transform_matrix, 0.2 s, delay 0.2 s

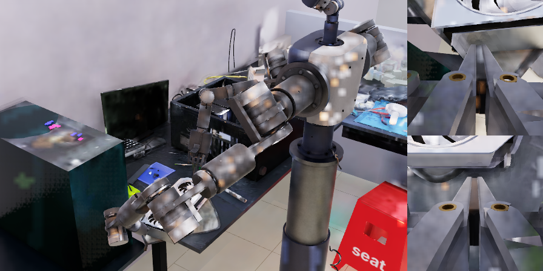R 474 88 43, -7 36 -93, 99 17 -1, 0. L 411 464 40, 26 -62 -74, -96 -17 -20, 0. Camera -625 1514 1222, 52 -71 -48, -81 -59 0
right matrix: -0.152 0.986 -0.066 0.474 0.917 0.166 0.364 0.088 0.370 -0.006 -0.929 0.043; gripper: 0.000
left matrix: 0.001 -0.964 0.265 0.411 -0.764 -0.172 -0.622 0.464 0.646 -0.202 -0.736 0.040; gripper: 0.000

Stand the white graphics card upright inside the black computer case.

right matrix: -0.150 0.987 -0.066 0.474 0.916 0.163 0.365 0.093 0.371 -0.006 -0.929 0.037
left matrix: 0.002 -0.964 0.265 0.412 -0.763 -0.172 -0.623 0.460 0.646 -0.201 -0.736 0.033
